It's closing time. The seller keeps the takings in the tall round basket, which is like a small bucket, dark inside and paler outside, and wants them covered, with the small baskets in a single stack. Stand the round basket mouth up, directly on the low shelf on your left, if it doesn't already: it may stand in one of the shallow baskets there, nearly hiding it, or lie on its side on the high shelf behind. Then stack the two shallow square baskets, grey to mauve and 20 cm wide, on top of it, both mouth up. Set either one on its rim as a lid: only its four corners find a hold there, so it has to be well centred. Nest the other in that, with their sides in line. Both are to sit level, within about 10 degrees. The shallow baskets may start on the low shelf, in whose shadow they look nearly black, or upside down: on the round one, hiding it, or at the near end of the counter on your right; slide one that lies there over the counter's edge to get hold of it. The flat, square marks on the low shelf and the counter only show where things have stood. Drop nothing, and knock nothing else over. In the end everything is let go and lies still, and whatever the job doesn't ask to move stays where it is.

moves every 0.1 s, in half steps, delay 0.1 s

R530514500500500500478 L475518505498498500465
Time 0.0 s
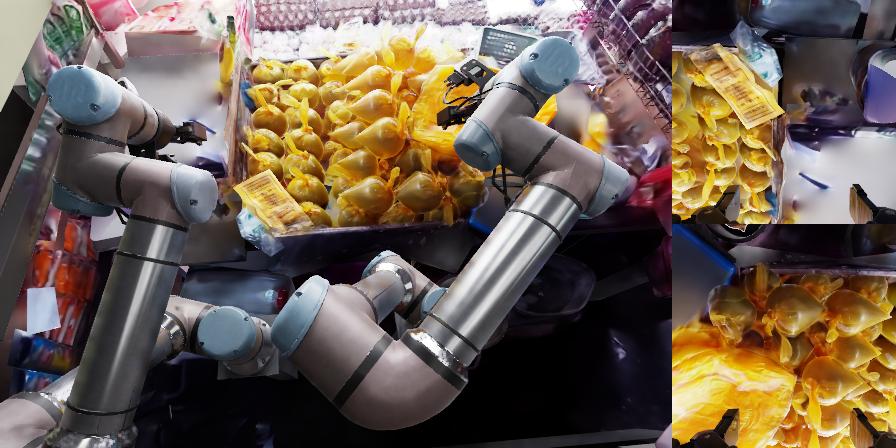C563 R570654392496587548400500492088 L412652378495587548401501490088

R558528502498502502478 L450536509498496500465
R607550503498502502478 L411564518496494499465
R645568504495504503490 L378588523494492499490
R673582504495504503487 L355604526494490499478
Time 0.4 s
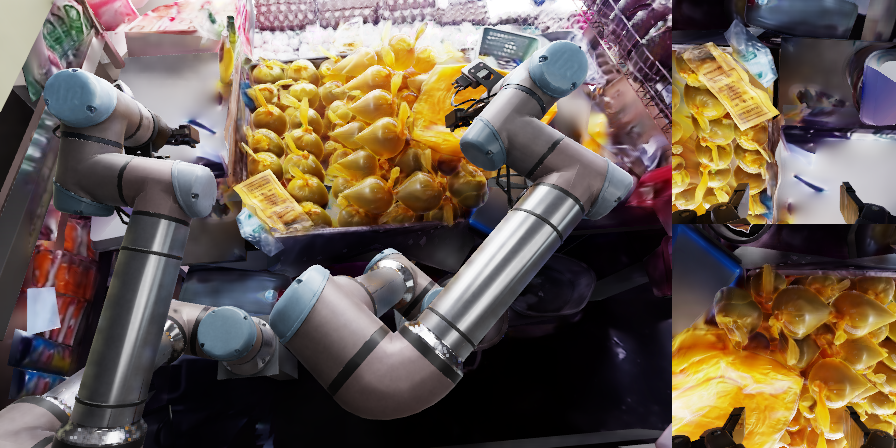C563 R581659392496588547400500493066 L403658380494588547401501487057

R689590504495506503500 L339616528492488499492
R697594503495506503500 L332620529492488499500
R702596502495506503500 L328624529492488499500
R704596502495506503500 L326624528492488499500
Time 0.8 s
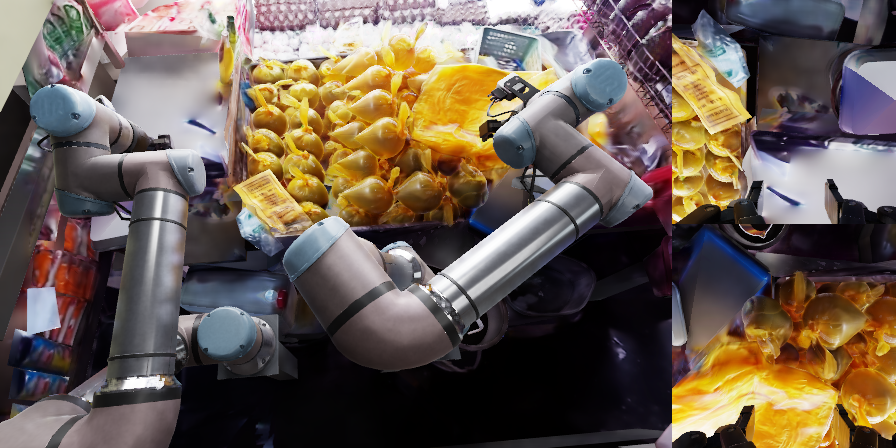C563 R604669393496589546400498495066 L384672383493590544402500482053

R706596500495506503500 L324624528492488499500
R706598500495506503500 L324626528492488499500
R706596502495506503500 L324626528492488499500
R706596502497506504500 L326626528492488499500
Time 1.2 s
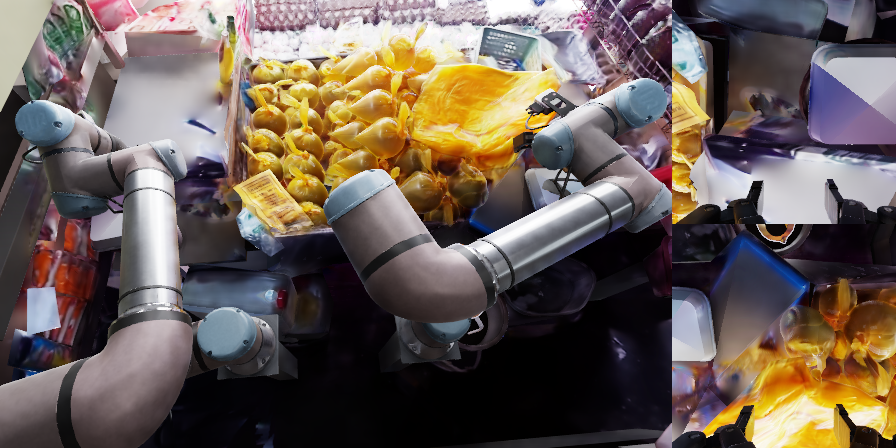C563 R625679393496590544400497498066 L366685387491591540402500478053

R703596504497504504500 L326622530494488499500
R698600513497504504500 L332624531494488499500
R691604521495504503500 L336624532494488499500
R677612537 L358626537496492499500
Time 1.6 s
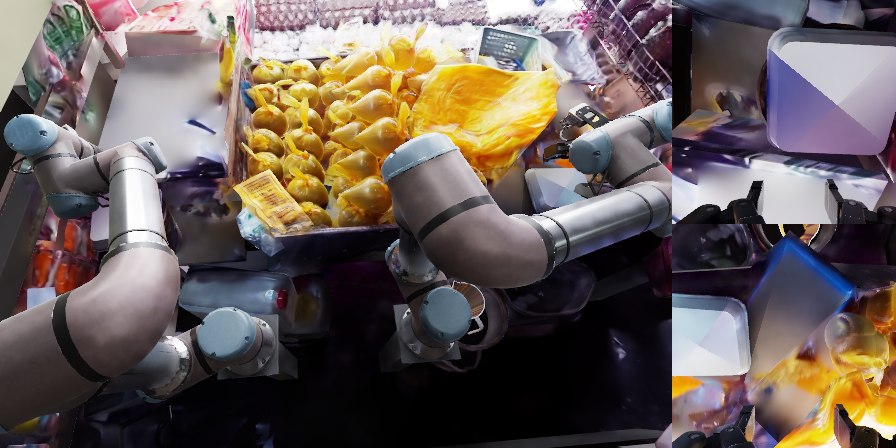C563 R652692395495590543400495500066 L343702391489592537404500472053

R667618549 L375628541496494499500
R650628567 L404614539
R638634584498502500500 L426600536
R621642602 L452568526
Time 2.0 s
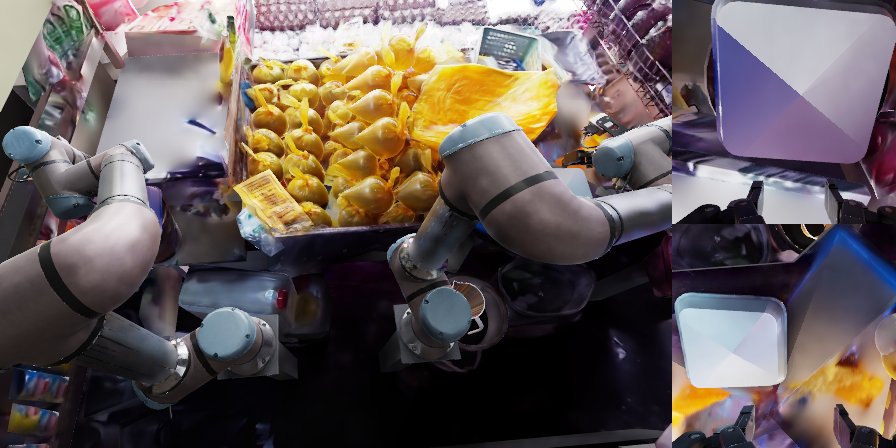C563 R669705400495591542400494501066 L332715395489593535404500471053

R609650616 L471544516
R598652625 L484522510
R591652632 L491510505
R574638637 L495504503
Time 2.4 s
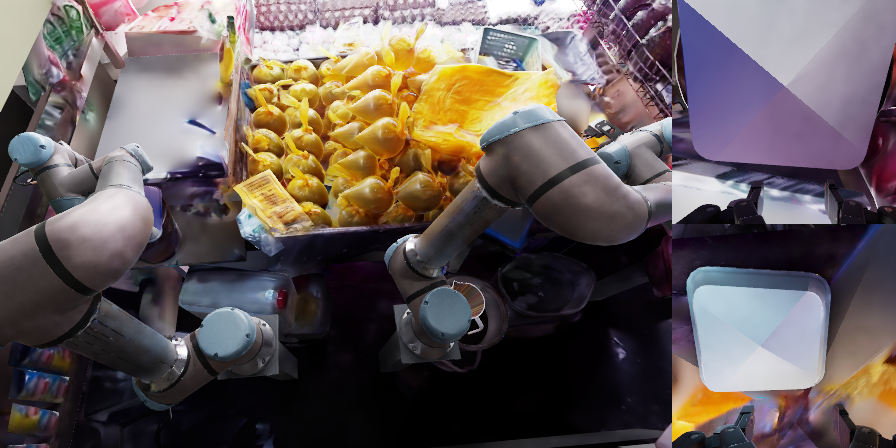C563 R682722414496591542400495501066 L328720397489593535404500471053

R557626643 L495502503
R537600628
R523578612
R511552578
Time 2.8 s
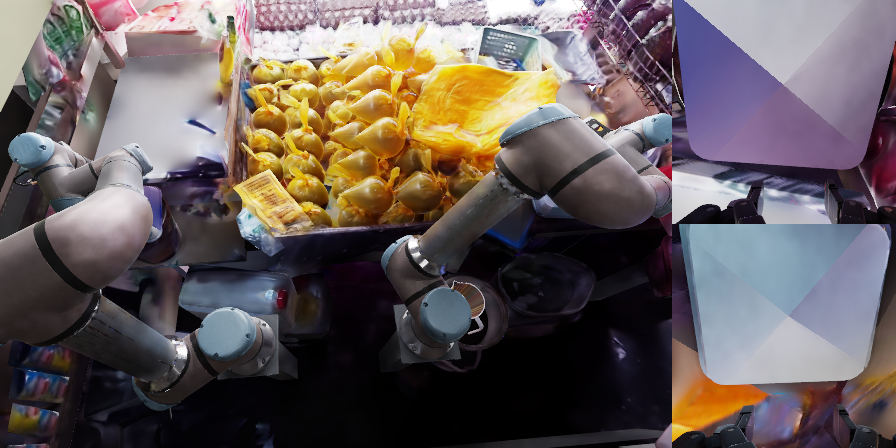C563 R689737432496591542400495501066 L328720397489593535404500471053

R507532551
R504518529
R502510514
R501506506
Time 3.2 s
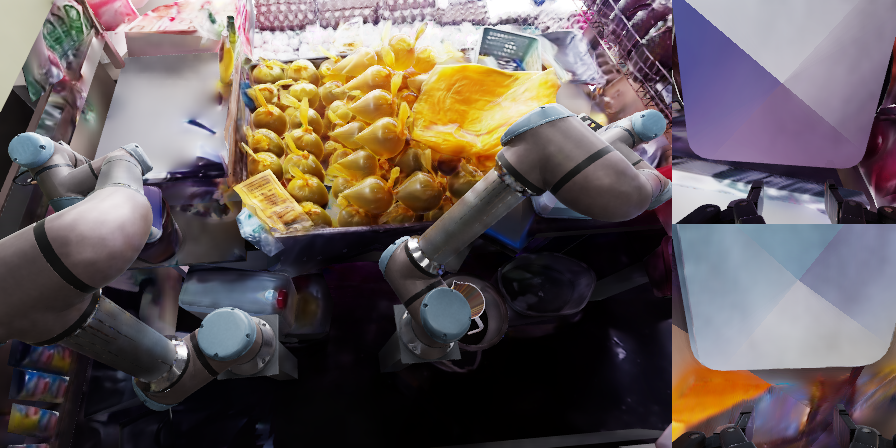C563 R689740436496591542400495501066 L328720397489593535404500471053

R499504504
hold
hold
hold
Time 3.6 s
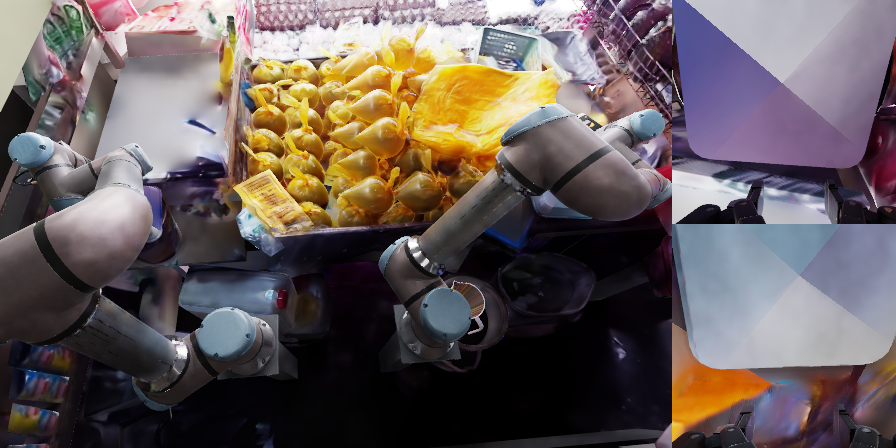C563 R689741437496591541400495501066 L328720397489593535404500471053

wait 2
R499512506495500495500 L501512504500502500500
R498526514489500488500 L499526510500504500500
R498546514489500488500 L497548520500508498500
R498562512491500491500 L496568528500512498500
R500568502495500495500 L496572528500512498500
R499572494 L497570524500512500500
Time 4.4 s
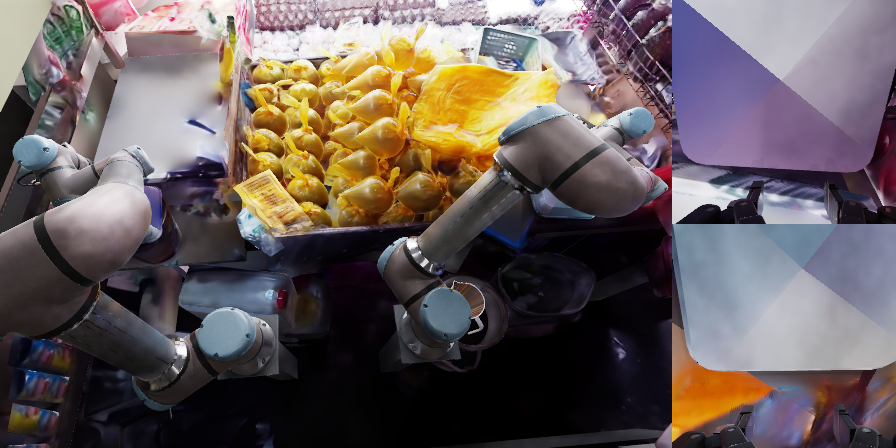C563 R689747438500593538400499501066 L328727400491593536403500474053

R498556469 L501550506500510500500
R497540447 L507534491500506500500
R497524419500496500500 L513520476
R496512398500492500500 L517512466
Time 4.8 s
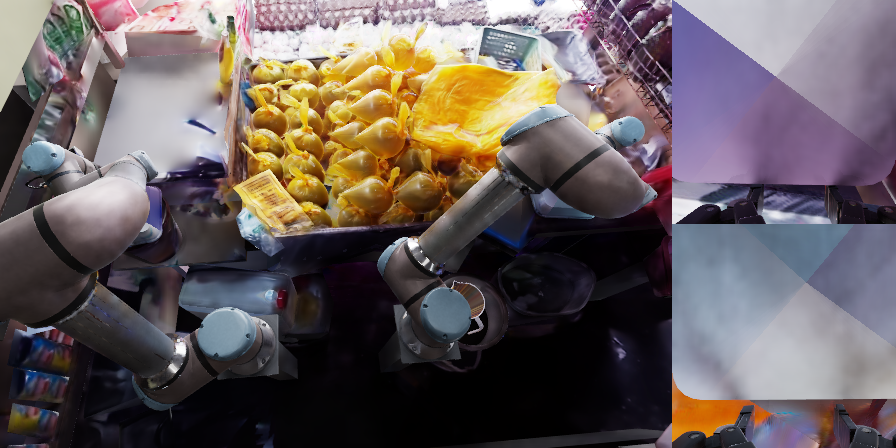C563 R689753434500593537400499501066 L328731400492593536403500477053

R496498386500488498500 L519506462
R495496378500486498500 L520502460
R495494388500486500500 L519502464
R496496400500488500500 L516500470
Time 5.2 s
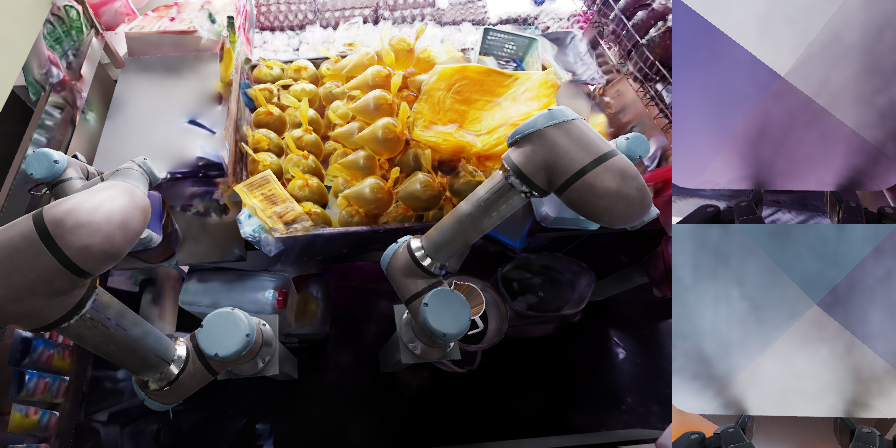C563 R688754419498593537400500496066 L331732395492593536403500478053

R496496431500492500500 L511500479
R496494455 L506500487
R497474477 L503480494
R499456492 L502458500
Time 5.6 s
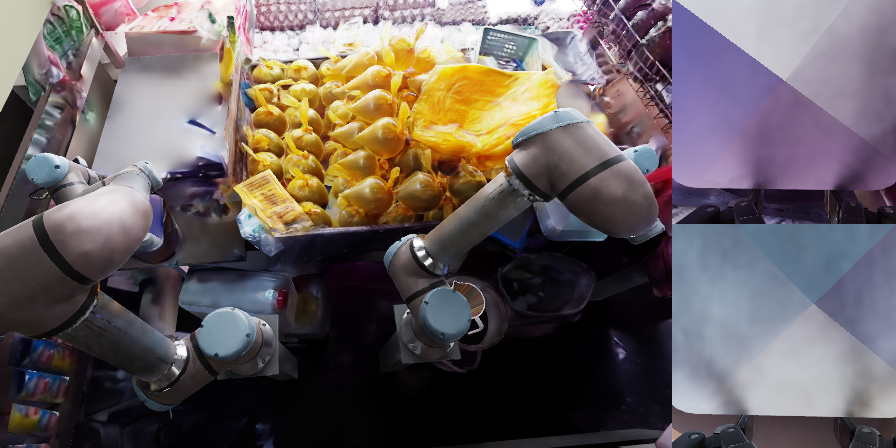C563 R688754413497593537400499493066 L332732393492593536403500478053

R499418490 L527434478500496500500
R502386486 L550412457500492500500
R503376480 L586404421500486500500
R503378476 L616406393500482500500
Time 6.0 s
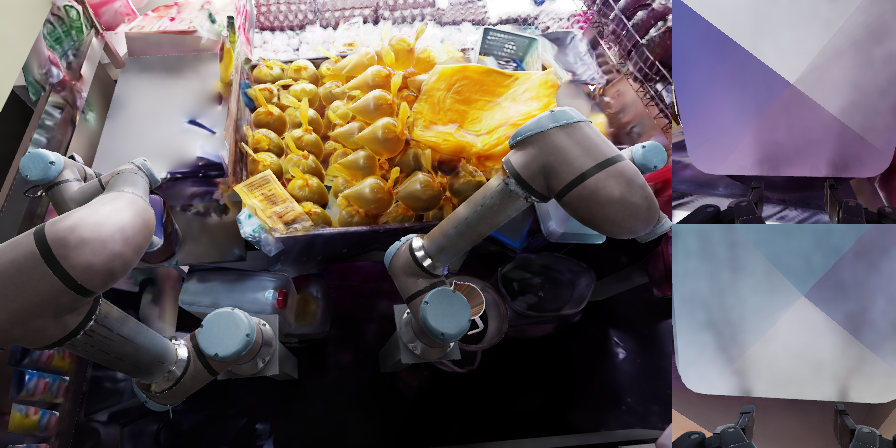C563 R688743411497593536400499493066 L337722388491593536403500475053

R503408480 L616418391500482500500
R502438486 L607432398500482500500
R501462490 L577454426500488500500
R501478494 L549472452500492500500
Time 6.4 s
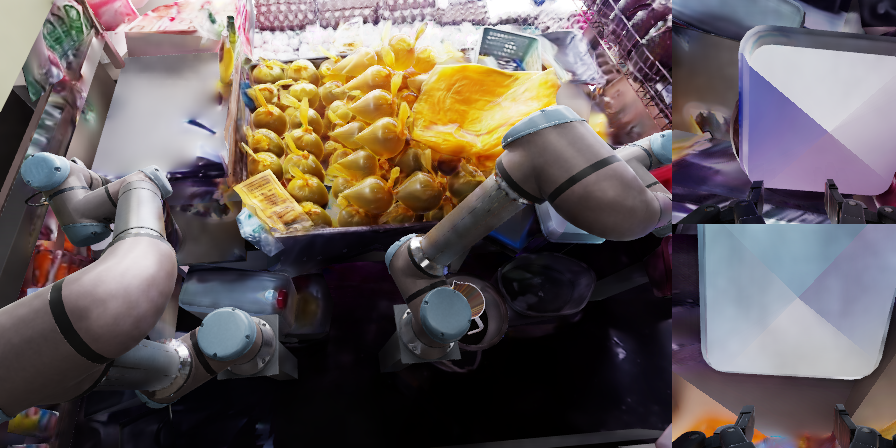C563 R688735409497593536400499493066 L349713377489593535405500469053

R500488498 L526486473
R500496500 L514494488
L507498495
R500504502
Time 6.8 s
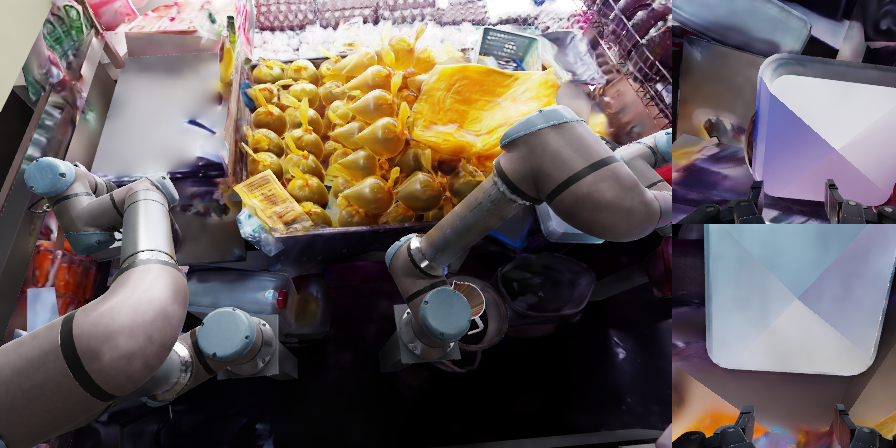C563 R688732409497593537400500493066 L352712374488593535406500467053

R500506502
R500506502
R500506502
R498506500
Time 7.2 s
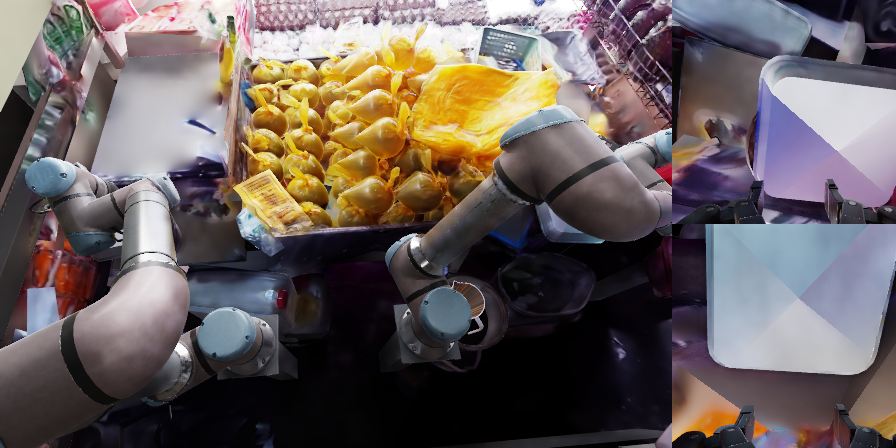C563 R689732409498593537400500493066 L352712374488593535406500467053

R498506500
R498506500
R498504500
hold
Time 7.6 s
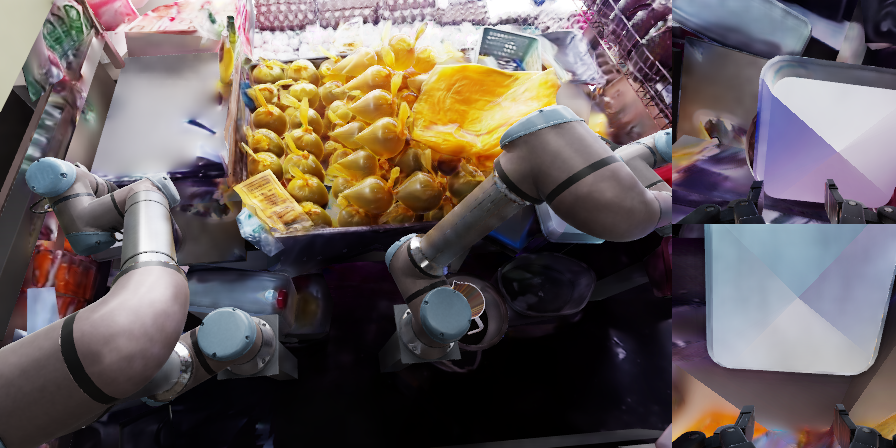C563 R688733409497593537400500493066 L352712374488593535406500467053

hold
hold
hold
R505500478509502491471 L508504499494494499514
R508500459517504480471 L517510496486486498514
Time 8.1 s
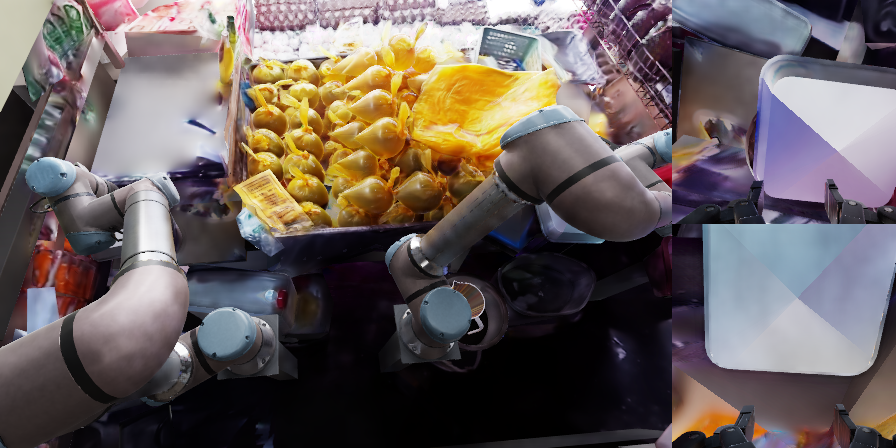C563 R688733409497593537400499493066 L352712374488593535406500467053

R516496428531508464471 L533516493474476500514
R522490402541510449490 L546520490464468501514
R522490382549512440480 L555522485456464508500
R524490370554512435494 L561520482452462513500
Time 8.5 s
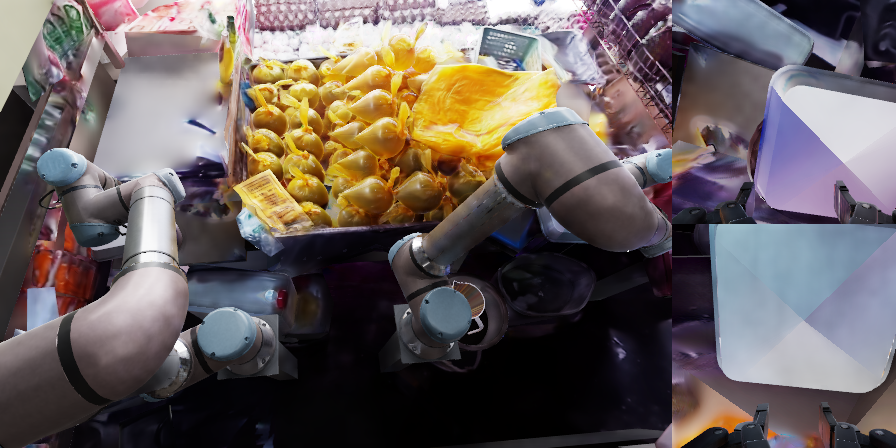C563 R690734400512587549401515497037 L356714373486596523410496458067

R523488364556512431500 L564520479451464521500
R521486362556512429500 L564518477450468525500
R519486361556514429500 L562518476451472534500
R516490359556514429500 L560518476450476538500
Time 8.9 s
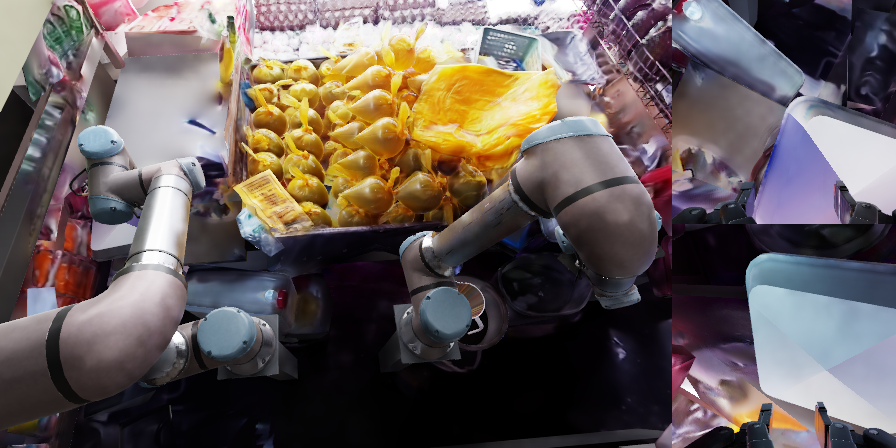C563 R695734382540563567411544512037 L365717371474597496419476447067

R516488359556514429500 L556522475453482544500
R514488357556514429500 L554522477455486548500
R512492358558512429500 L547524478456494552500
R510494358558512429500 L543526478458498555500
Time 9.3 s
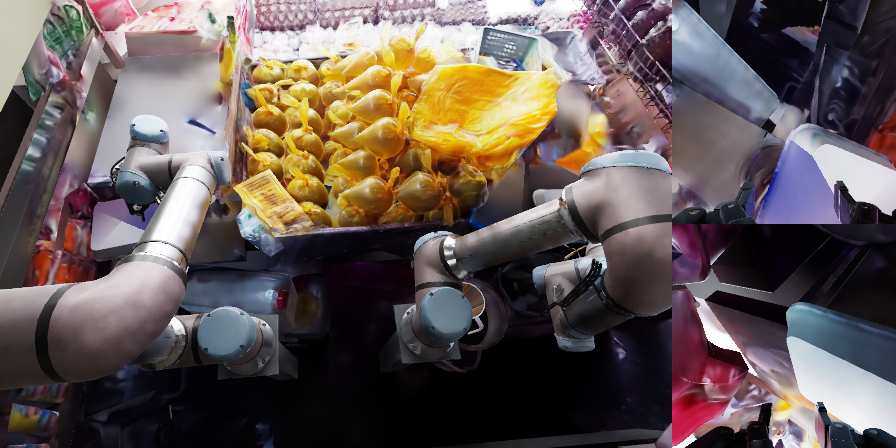C563 R697733368556536575425560527037 L371720368460589478428455448067

R503508375559508427500 L539526479462504555500
R497520389559504425500 L533528480464508558500
R488542415559500421500 L527528480466512558500
R480560439560494419500 L523528479466516558500
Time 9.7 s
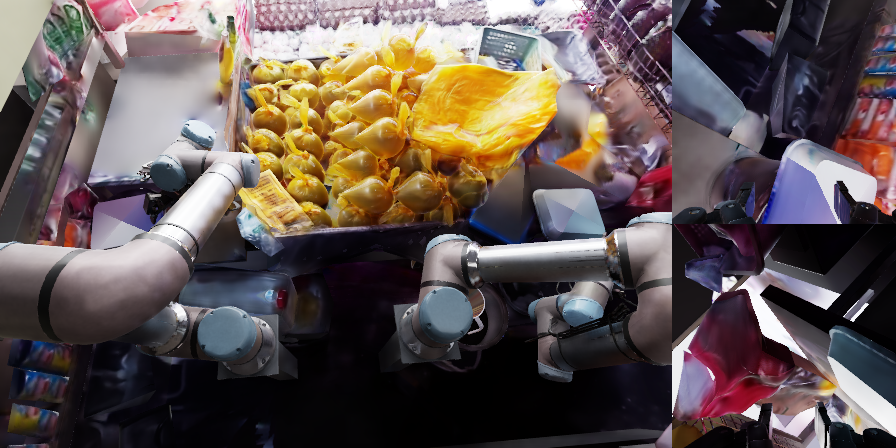C563 R700731355565505576443569544037 L375723366441573466440432458067

R474578458560490416500 L517528480468518558500
R470590472563486410500 L513526480470522556500
R467598479565484408500 L507526479470524556500
R464600485566482406500 L503524478472526557500
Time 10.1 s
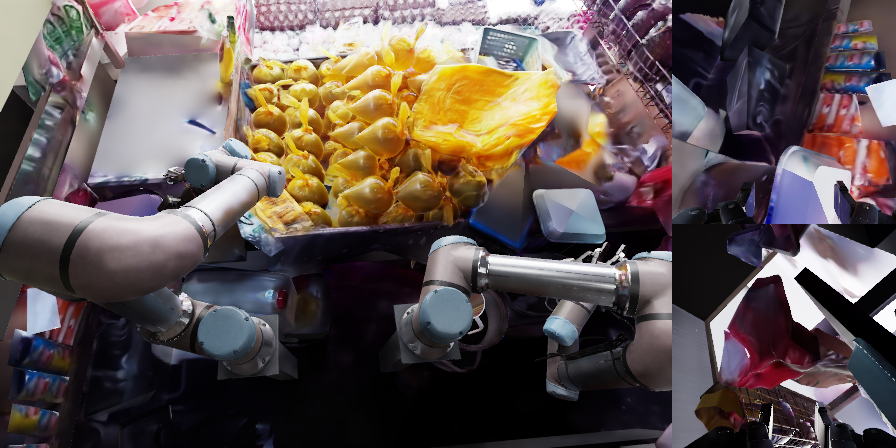C563 R700738349560466573467572561037 L377727363421549462458413474067

R459596490563480408500 L497522477472530555500
R461588493559482413500 L491520477472532555500
R465580491556484419500 L481518477473530549500
R469576492555486423500 L471518476476528543500
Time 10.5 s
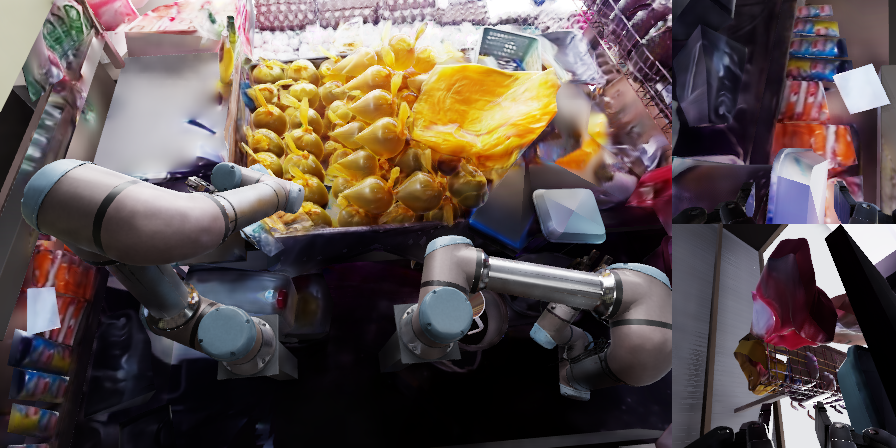C563 R696749348535431563487563577037 L376729360409526468476404488067

R471572494553486427500 L463518479481520532500
R472570498550488430500 L456518480489514521500
R468560524540490445500 L466514485492508511500
R465550548530494458500 L475508488497504506500
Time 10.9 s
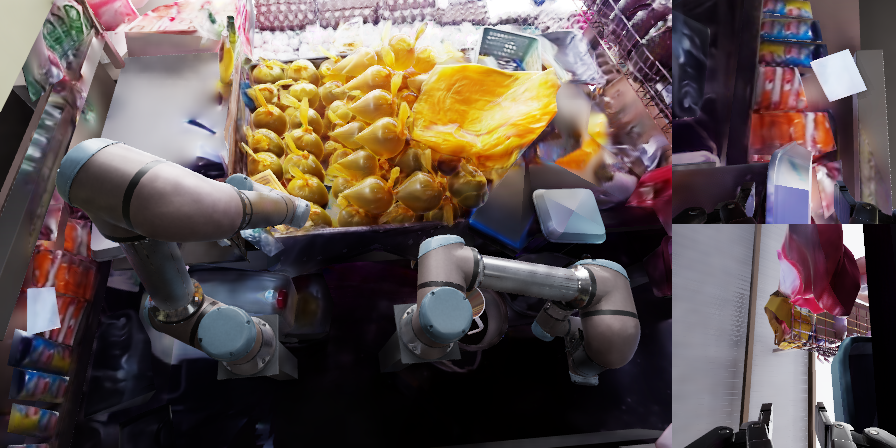C563 R694756348512414550498550587037 L372731358405515473486401495067

R465538562520496472500 L485504494
R469526566512498486500 L493502495
R477516551505498493500 L496502497
R485510534
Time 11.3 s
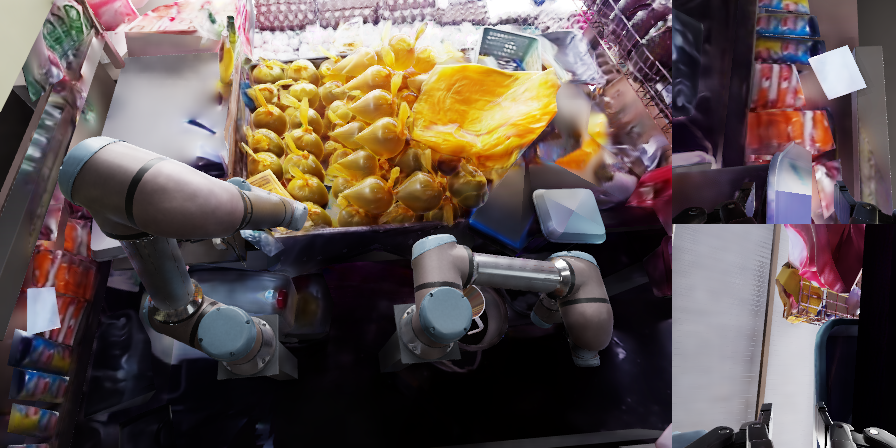C563 R689760356502409542501543591037 L371732358404514474486401496067

R491506519
R497502510
R497502504
hold
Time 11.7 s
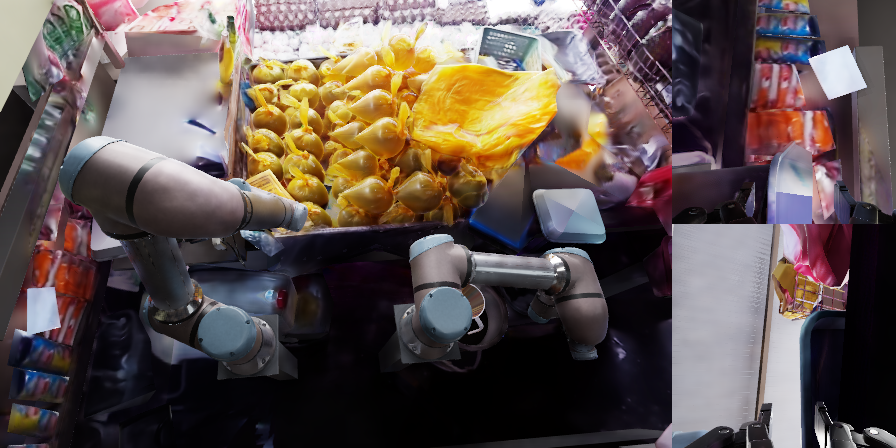C563 R689761357501409542501542591037 L371732358404514474487401496067

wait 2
R501490510 L490500497500500502500
R499480520500500498500 L480500495
R500464530 L465502489497500504500
R501448536 L452504485497500506500
R503436537 L442506482497500508500
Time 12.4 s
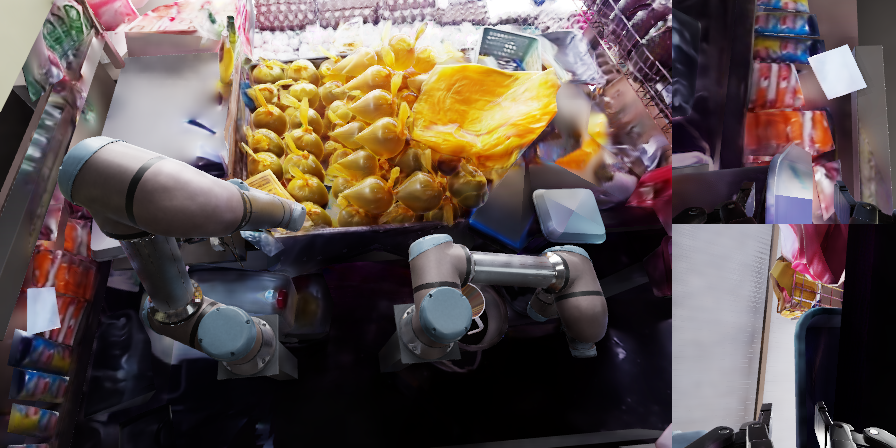C563 R688759360501410543501543590037 L368732357404513474488401496067

R503432535 L438506481497500508500
R504438529 L444506482497500508500
R503444523 L450506485497500506500
R502460514502500498463 L465504489497500504460
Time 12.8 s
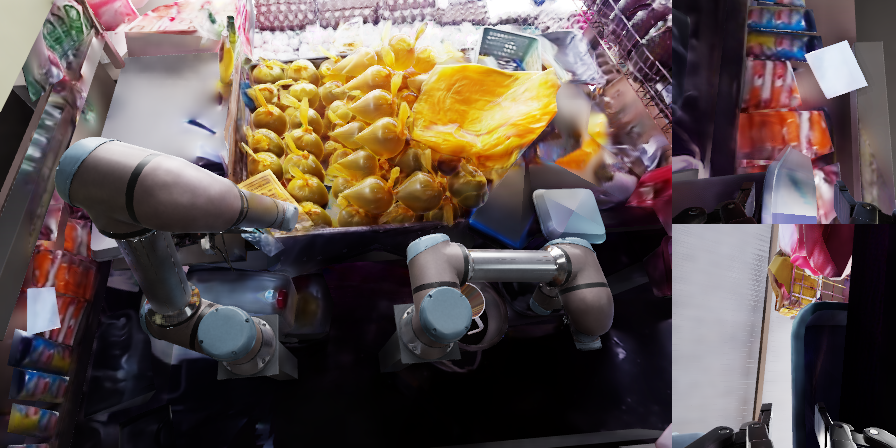C563 R688752364501410543501543590037 L361733355404509474491400498067

R503472508502500498463 L477502493500500502460
R503480505502500498463 L488502496500500502460
R504486501 L494500499
R502490500500500500472 L498500500500500500460
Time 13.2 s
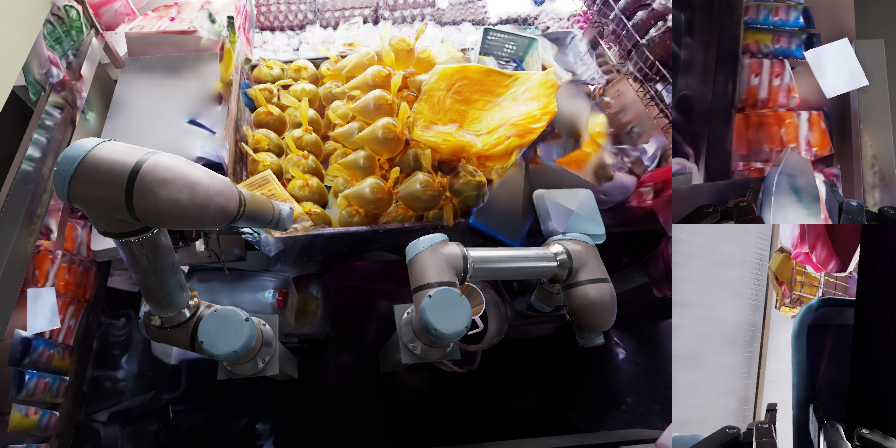C563 R688750365501409542502542591013 L358733354404508474492400498043

R502492498500500500486 L498500500500500500460
R502492498500500500489 L500500500500500500460
R502494498500500500489 L500500500500500500460
R502496500500500500489
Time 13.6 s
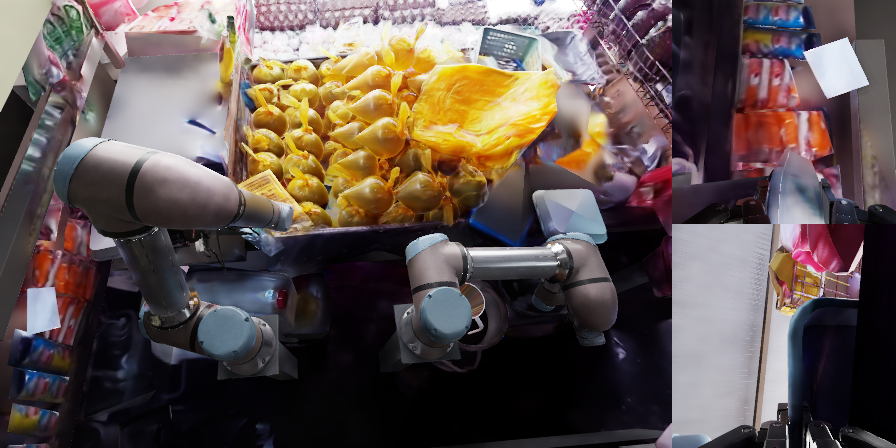C563 R688749365501409542502542591011 L358733354404508474492400498043

hold
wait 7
L500490500
L500480500500500502490
L500464500499500506490
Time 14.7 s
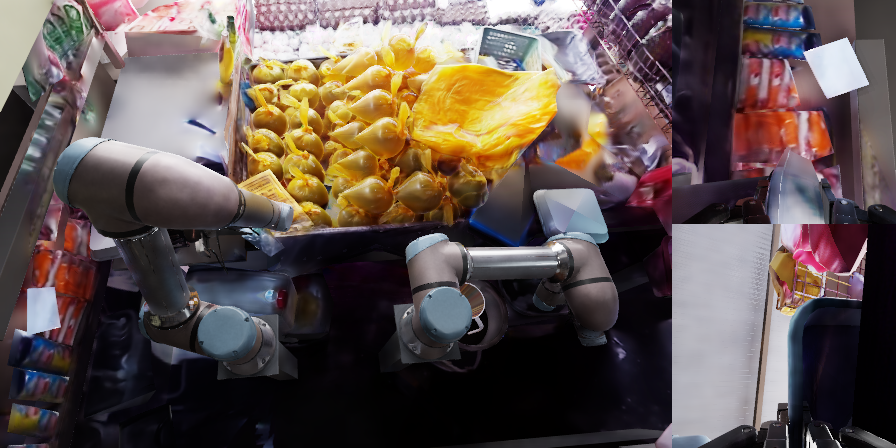C563 R689748365500409542502542591011 L358733354404508474492400498043

L500450502499500508490
L500450502499500508490
L500452502499500508490
L500464502499500506490
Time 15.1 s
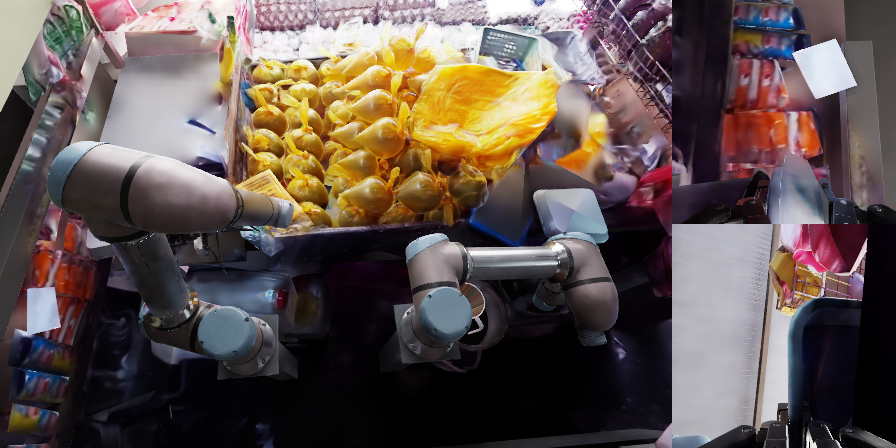C563 R689748365500409542502542591011 L358727354404505474495400499043

L500476502
L500486502
L500492502
L500496502
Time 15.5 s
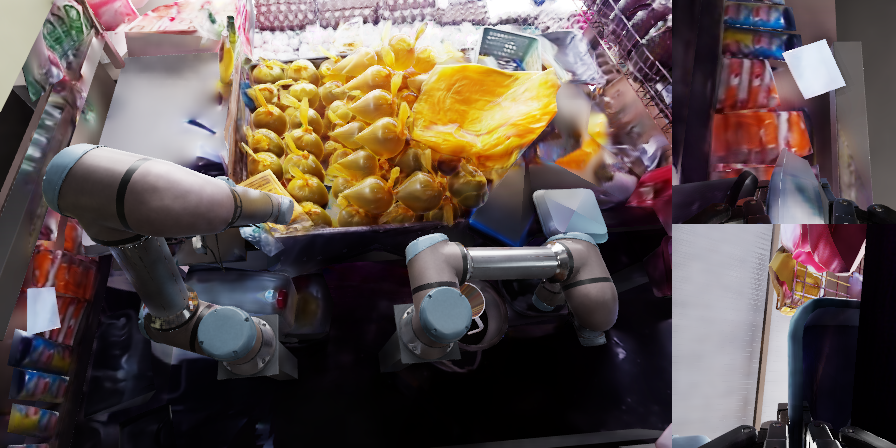C563 R689749365501409542502542591011 L358725354404503474497400499043

hold
hold
hold
hold
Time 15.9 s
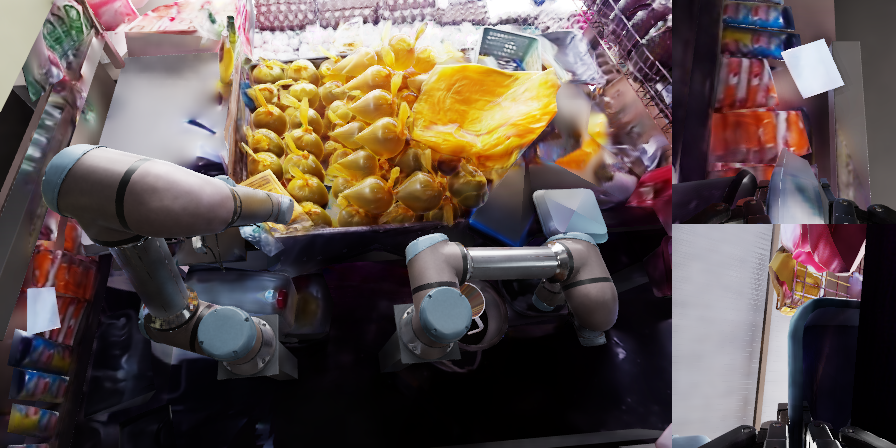C563 R689749365501409542501542591011 L358724355403503475497400498042

hold
R501482496 L492478515510508503490
R499464492 L483454532519516507490
R501426482503500496490 L469432560541530510490
R502388474503500490490 L458418585561542513490
R493344463508496483490 L452416610583556512490
R488310456513494476490 L452418627602564508490
